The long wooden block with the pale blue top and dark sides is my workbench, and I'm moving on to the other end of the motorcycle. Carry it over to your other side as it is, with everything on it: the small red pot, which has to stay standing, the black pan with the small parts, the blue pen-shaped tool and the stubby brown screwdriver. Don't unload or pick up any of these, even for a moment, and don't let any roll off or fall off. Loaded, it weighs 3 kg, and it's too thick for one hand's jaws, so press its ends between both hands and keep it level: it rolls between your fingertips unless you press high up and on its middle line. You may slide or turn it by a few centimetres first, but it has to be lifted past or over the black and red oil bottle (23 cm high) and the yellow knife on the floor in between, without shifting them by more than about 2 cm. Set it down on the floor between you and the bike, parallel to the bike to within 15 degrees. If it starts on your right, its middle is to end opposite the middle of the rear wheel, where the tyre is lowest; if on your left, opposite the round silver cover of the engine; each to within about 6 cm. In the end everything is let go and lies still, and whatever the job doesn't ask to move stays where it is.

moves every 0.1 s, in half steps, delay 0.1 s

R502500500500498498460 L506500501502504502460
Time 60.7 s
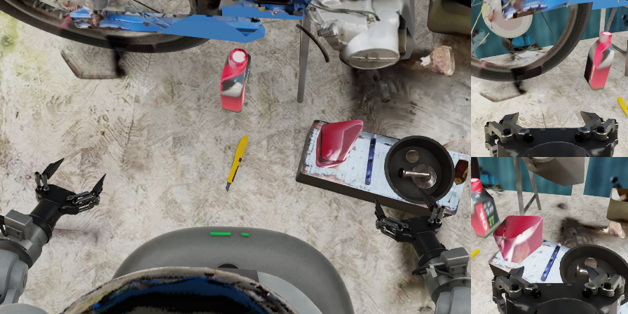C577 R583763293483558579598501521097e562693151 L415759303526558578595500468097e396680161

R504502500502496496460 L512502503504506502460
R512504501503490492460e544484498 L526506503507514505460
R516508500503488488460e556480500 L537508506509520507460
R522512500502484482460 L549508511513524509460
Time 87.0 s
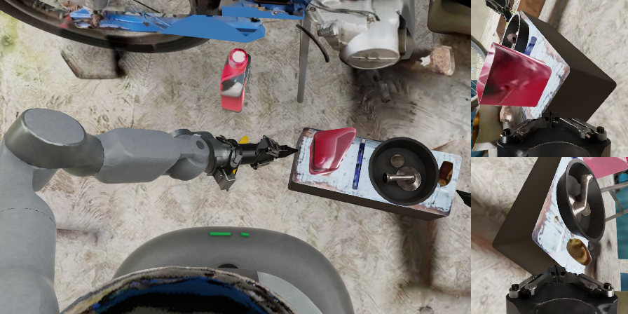C577 R628793299455564563486426566000e627664234 L534794320585549520462583460000e418685290

R508500497
R508500497
R510500497
R510500497
R512502497498502496500 L494502503498500500500
R516506494497504492500 L490504503496502500500
R516508496497504490500 L489512507494502503500
R514512495497506490500 L487520511492500503500
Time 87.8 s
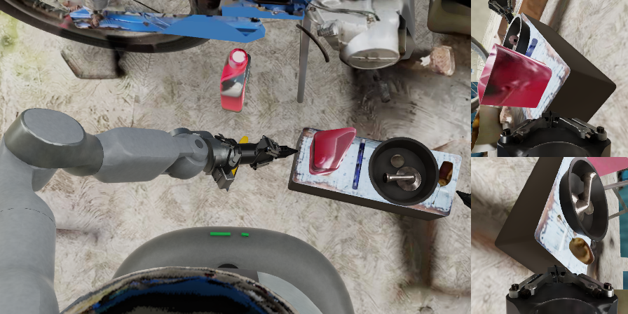C577 R628794298457566562485427567000e627663233 L534794320586548518462583458000e418685290

R510512497497506490500 L489522511492500503500
R506512495495504490500 L491526509494500505500
R506506499497504494500 L497520508
R506502499 L499514506
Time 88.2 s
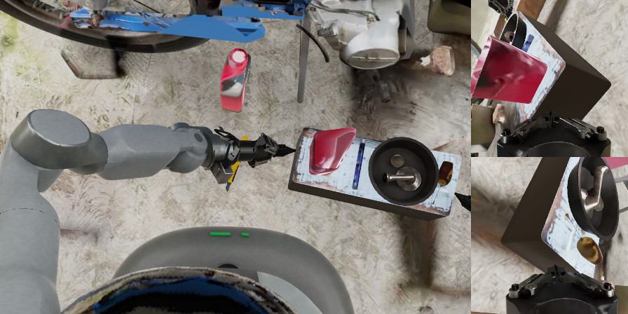C577 R628797298463569562483430569000e628661233 L533797321585550515461580455000e420686290

R508502497 L496508504
R510502495 L496506504
R504502498 L500504500498500500500
R498502498 L506502497
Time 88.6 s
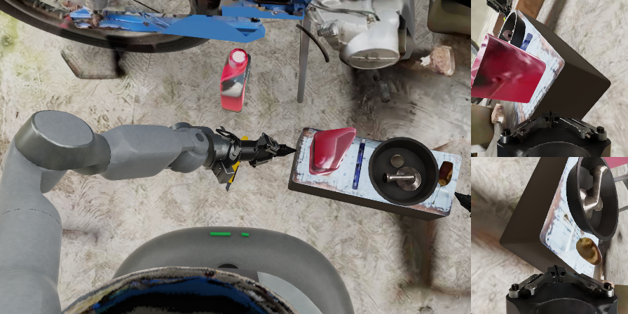C577 R628797298463569562484430569000e628661232 L534798321585550515461580455000e421687290

R494500501 L508502497
R496498502500500500500 L510500495498502500500
R496498502 L510498495e497510492
R496498502 L510498495e497510492
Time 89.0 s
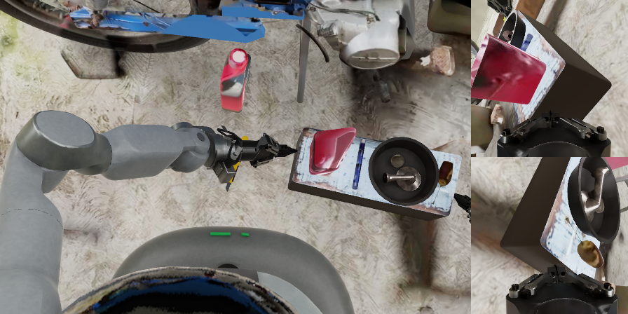C577 R627798298464570562483430570000e628661232 L534798321585550514460580455000e421687290

R496498502 L510498495
R496498502 L510498495
R496498502 L510498495
R496498502 L510498495
R498498502 L510498495
R498498502 L510498495
R498498502 L510498495
R498498502 L509498493
R498498502 L509496493
L510496495
L510498495
L509498493
R469498507500498504500 L532486479498502496500
R441498512501496510500 L555474462497506492500
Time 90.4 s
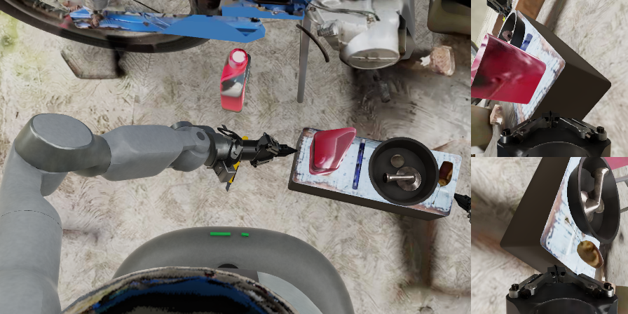C577 R627797298464570561483430570000e628660232 L534798321585551514460580455000e421688289

R426496520503496514500 L570462455495508488500
R500500500500500500500 L500500500500500500500
R500500500 L500500500
R502502498 L500500498
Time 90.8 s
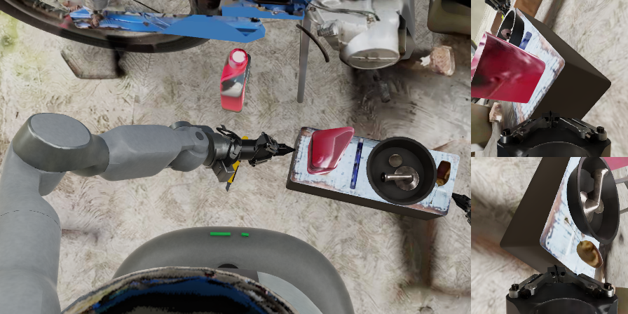C577 R625797298464570561483430570000e629660232 L533799322585551515460580455000e420687289

L500502498
hold
hold
hold
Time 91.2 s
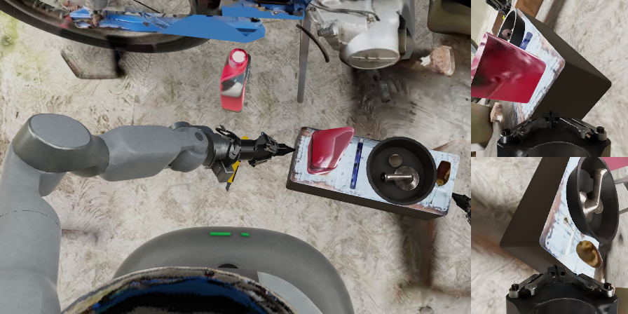C577 R625797298463570561484430570000e629660232 L533798322585551515460580455000e420688289

R494502501 L507498493498502498500
R486500501 L511496491
R474498505502500504500 L523488486498504496500
R465496510503498508500 L532482479497504494500
R453496513503498510500 L544476474497506492500
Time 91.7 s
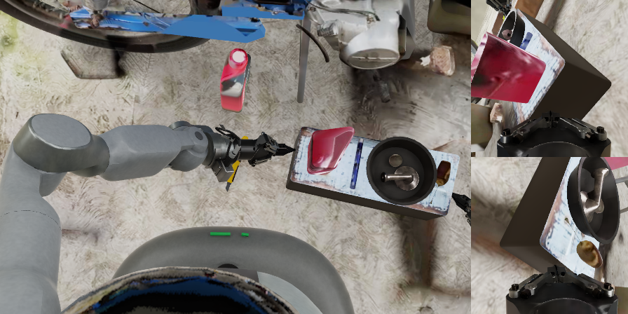C577 R625797298464570562483430569000e629660232 L533799322585551514460580455000e420688289

R441494518503496510500 L553470469497506490500
R430492521503496514500 L564462461497508488500
R418490526504494516500 L574454456495508486500
R410488529504494518500 L584448451494510484500
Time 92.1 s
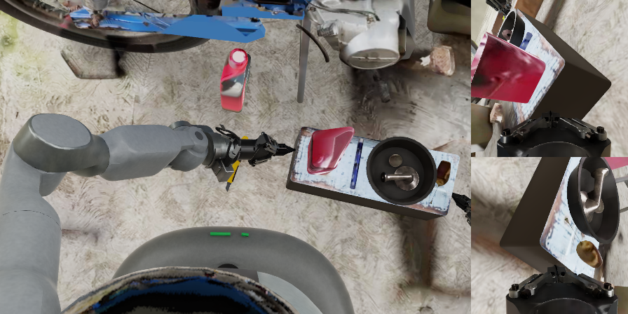C577 R625797298465570562483430569000e629659232 L533799322585551514460580455000e420688289

R403486534504494520500 L593440446494510482500
R401482534506494520500 L593436448494510480500e518510496
R401480536506492521500 L597434448494510480500e518512496
R403476536506492521500 L597430448494510479500
